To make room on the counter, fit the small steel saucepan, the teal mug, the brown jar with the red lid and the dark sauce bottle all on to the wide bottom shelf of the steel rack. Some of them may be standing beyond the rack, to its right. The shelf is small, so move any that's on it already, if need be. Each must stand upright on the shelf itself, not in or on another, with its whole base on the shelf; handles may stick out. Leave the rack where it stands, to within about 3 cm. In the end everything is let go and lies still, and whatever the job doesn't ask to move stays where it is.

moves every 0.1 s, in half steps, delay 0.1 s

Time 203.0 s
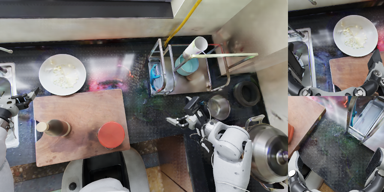C574 R566665267438562549570515570120e603639157 L422663283498558582600501502121e433657159

R436488461504464498500
R434488459504464498500
R434490461502466498500e538472520
R433490463502466498500e541470526
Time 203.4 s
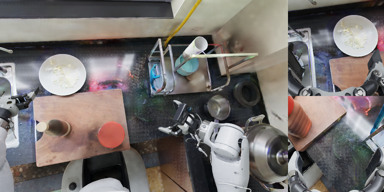C574 R553662259429561534551512585120e608637159 L422663283498558582600501502121e433657159

R433494463502464498500
R433494465502466500500
R431492467502466500500
R429492466504468500500
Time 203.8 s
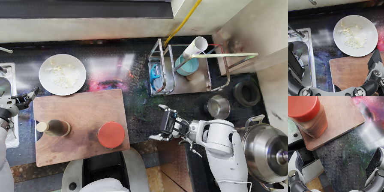C574 R538661251423561515527510596120e615633167 L422663283498558582600501502121e433657159

R429492468504468500500
R431494469504468500500e533476566
R460496482502480500500e531470548
R468502483502484498500
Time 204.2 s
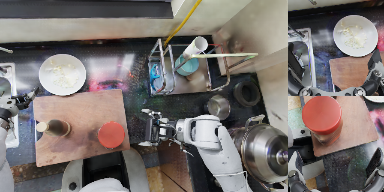C574 R526660245420560501508508599120e619631176 L422663283498558582600501502121e433657159

R463502484502484498500
R459500484502484500500e513486548
R473498489502490500500e514482538
R481502490500492500500
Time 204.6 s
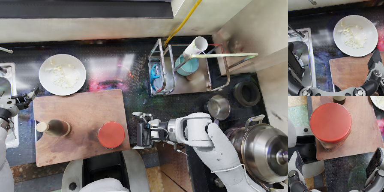C574 R520660242420560495500507600120e621629183 L422663283498558582600501502121e433657159

R481502492500492500500
R480502496500494500500
R486502499502496498500e507488527
R494502499e512480521
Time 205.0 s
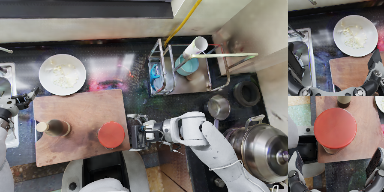C574 R516661240421560492495507600120e622628187 L422663283498558582600501502121e433657159

R494504497500496498500
R490504497
R490504499
R490504499500498500500
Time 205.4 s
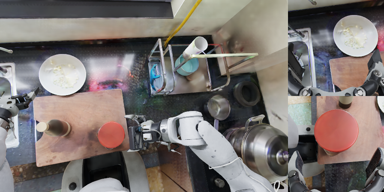C574 R514661240421561490493507600120e623626191 L422663283498558582600501502121e433657159

R492504499e506486517
R496502502e509484513
R502504502
hold
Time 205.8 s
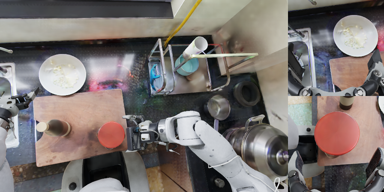C574 R513662239421560489492507599120e623625193 L422663283498558582600501502121e433657159

hold
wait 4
R484514498
R468526497
R452530493
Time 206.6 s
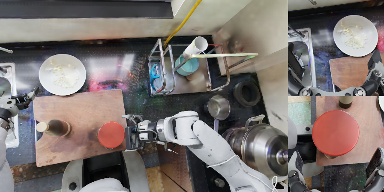C574 R512664240422562490492507599120e622627193 L422663283498558582600501502121e433657159

R450530495
R466516494e483522508
R472512497e489512511
R472516497
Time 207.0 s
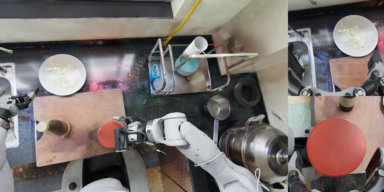C574 R504669239422561490492507599120e616635194 L422663283498558582600501502121e433657159

R478510496
R490500497500500502460
R498500502500502502460
R498500500500500502460
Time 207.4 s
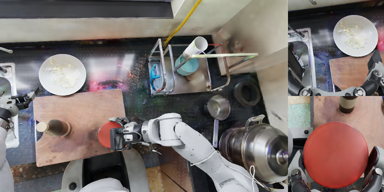C574 R501671238421561490492507599111e614637195 L422663283498558582600501502121e433657159

R500500500500500500460
R500500500500500500460
R500488500
R500478500
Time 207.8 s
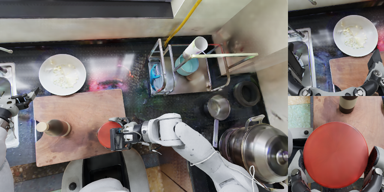C574 R501671238421561490493507599111e615637195 L422663283498558582600501502121e433657159

R498460500
R496446502e514478524
R496460502e510482517
R498482500
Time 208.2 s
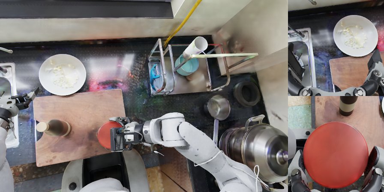C574 R501665239422561490493508599111e616635198 L422663283498558582600501502121e433657159

R496492498
R496492498
R496492498
R496494498
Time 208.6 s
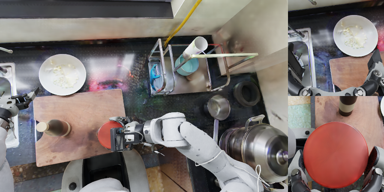C574 R501664239422561490493507599111e617634198 L422663283498558582600501502121e433657159

R498496498
hold
hold
hold
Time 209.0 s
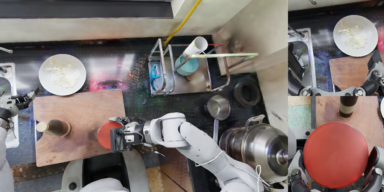C574 R501664238421561490493507599111e618632198 L422663283498558582600501502121e433657159

R517490508500506500490
R535482514500512500490
R556488522502518498490
R568498523500520498490
R576506524498520496490
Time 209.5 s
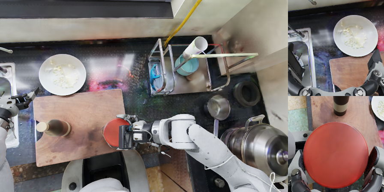C574 R510660243419559499504506600111e623624193 L422663283498558582600501502121e433657159

R576510522498522496490
R574510520498522496490
R573510518498522498490
R572506524498524500490
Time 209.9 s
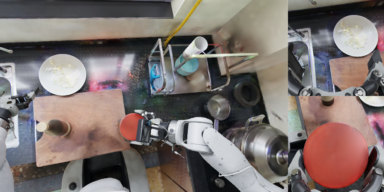C574 R524660248421561511518506598111e627616181 L422663283498558582600501502121e433657159

R574506526498526500490
R575506528500526500490
R576508526500526500490
R576508526498528500490
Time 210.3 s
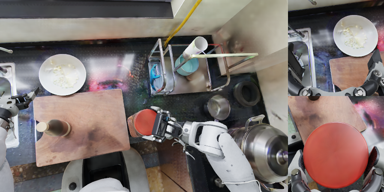C574 R538661253424560524534506594111e623619166 L422663283498558582600501502121e433657159

R576508524498528498490e483494452
R576506522500528498490e483490452
R576508520500530500490
R577510516500538500490
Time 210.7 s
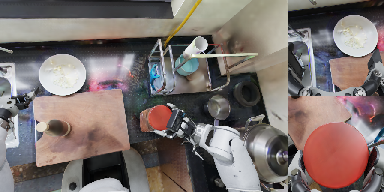C574 R550661257429560536549506587111e619619157 L422663283498558582600501502121e433657159

R577508514500542500490
R575506512500542500490
R575506514500542500490
R575506514500542500490
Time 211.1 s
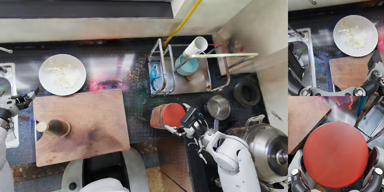C574 R566663261442560555572506570111e611621146 L422663283498558582600501502121e433657159

R575506514500540498490
R573506516500540498490
R569506517500542500490
R562504519500542500490
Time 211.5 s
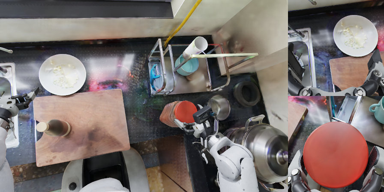C574 R581664264461560569589506546111e604622140 L422663283498558582600501502121e433657159

R556504522500540498490
R552506526500538500490
R547504529500538500490
R545504533500538500490
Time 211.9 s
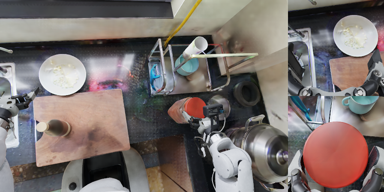C574 R593665269483561578598505517111e600627140 L422663283498558582600501502121e433657159

R541504534502538500490
R534504538502538500490
R530506539500538500490
R516508544500538498490
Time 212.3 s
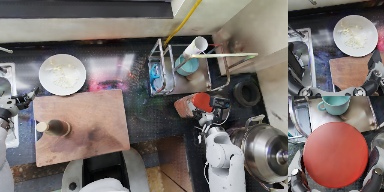C574 R604667277509561579599505484111e599636147 L422663283498558582600501502121e433657159

R505508547502538498490e498554572
R478510556502532500490e499556588
R465512563502530500490
R458508572502518500490
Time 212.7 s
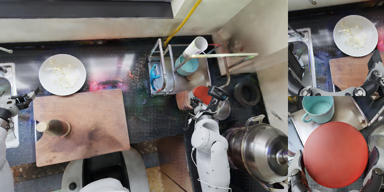C574 R603670286531561573590504458111e598645162 L422663283498558582600501502121e433657159

R464504573502510500490
R483498548e462540556
R490498541e449538541
R492504539
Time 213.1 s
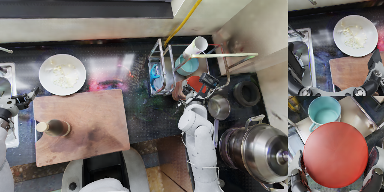C574 R599670296534560572589504454111e596651175 L422663283498558582600501502121e433657159

R492502541
R494498534e468518535
R497500526e463520526
R496504520
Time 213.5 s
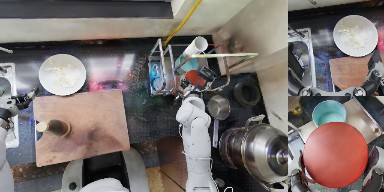C574 R597671302534560572589505454111e591655181 L422663283498558582600501502121e433657159

R498504516
R499502514
R499500514e478510514
R501498510e477510510
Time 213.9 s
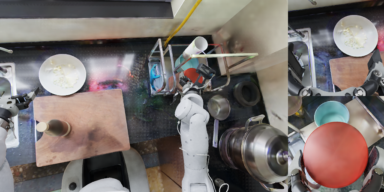C574 R596672306534560572589505454111e587657184 L422663283498558582600501502121e433657159

R499504506
R503508506
R503506508
R499500506
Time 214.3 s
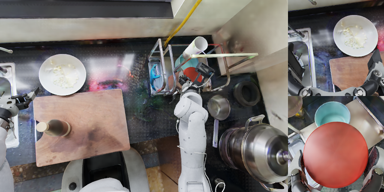C574 R597673307534560572588505453111e585658185 L422663283498558582600501502121e433657159

hold
hold
hold
hold
hold
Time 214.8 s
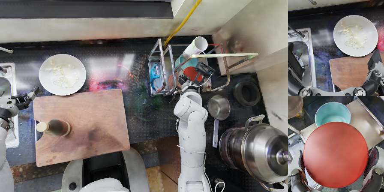C574 R596673307534560572588505454111e585658185 L422663283498558582600501502121e433657159

hold
hold
R500500500500500498514
R500500500500500498511
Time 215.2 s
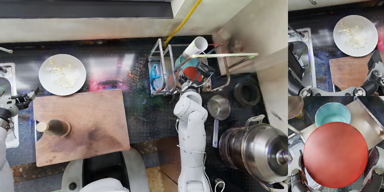C574 R596673307534560572589505454111e585658185 L422663283498558582600501502121e433657159

R500500500500500500510
R500506498
R500506498
R500504498
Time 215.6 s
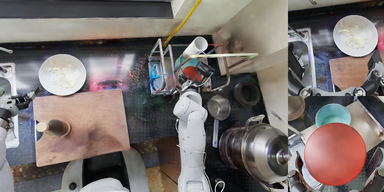C574 R596673307535559573589505454120e585658185 L422663283498558582600501502121e433657159

R500504498
R492490481
R486476464
R481458452506490505500
R480452444509480509500
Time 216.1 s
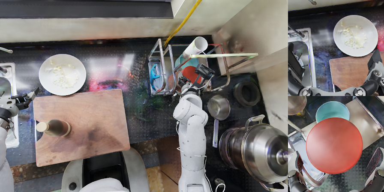C574 R594670303533560573589506455120e585657181 L422663283498558582600501502121e433657159

R488458442511474509500
R489466447513470511500e492480405
R485482448513468511496e483476408
R481490450511468511500
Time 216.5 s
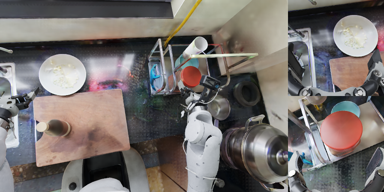C574 R588661292508554584596518480120e586653164 L422663283498558582600501502121e433657159

R469502451509466509494
R463506454511466507500
R453516453510466505494
R448520454508468503500
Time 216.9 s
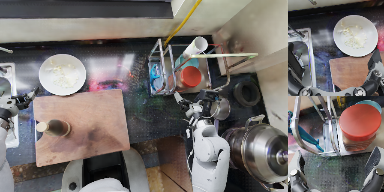C574 R580660284485547587597523504114e584648151 L422663283498558582600501502121e433657159

R444522458506470503494
R442520462506472503500
R435518463506472503494
R433518465506474503500
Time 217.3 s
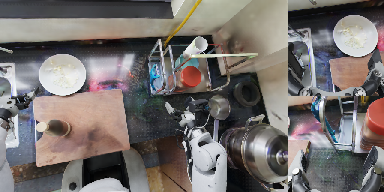C574 R568663277465541584593523527107e584642143 L422663283498558582600501502121e433657159

R433516467506478501495
R433514467504478500500
R429510468506478501500
R428508472506480499500e487496491
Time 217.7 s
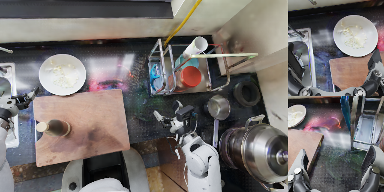C574 R555666270452538579588522543102e584639139 L422663283498558582600501502121e433657159

R426510472506480501500
R426508474506478501500
R428512474506478501500
R428512476506478501500
